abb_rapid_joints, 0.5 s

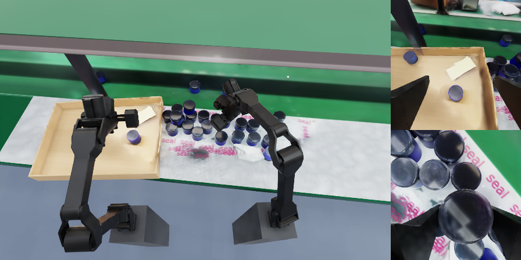R joints 22 117 100 -55 -7 -19, 424 -115 112, 24 22 -95, 67 -75 -1, 53. L joints 0 69 73 -45 -1 0, 346 311 290, 76 2 -65, 3 -100 -1, 86. Camera -110 16 959, 49 0 -87, -2 -100 -2
T_ROB_R: MoveAbsJ [21.6,117.0,99.6,-54.8,-6.9,-19.1], vmax, fine, tool0;
T_ROB_R: g_MoveTo 53.3;
T_ROB_L: MoveAbsJ [0.4,68.6,73.0,-44.7,-0.9,-0.4], vmax, fine, tool0;
T_ROB_L: g_MoveTo 86.0;

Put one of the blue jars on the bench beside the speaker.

T_ROB_R: MoveAbsJ [35.3,99.5,75.6,-47.2,-2.7,-6.4], vmax, fine, tool0;
T_ROB_R: g_MoveTo 42.8;
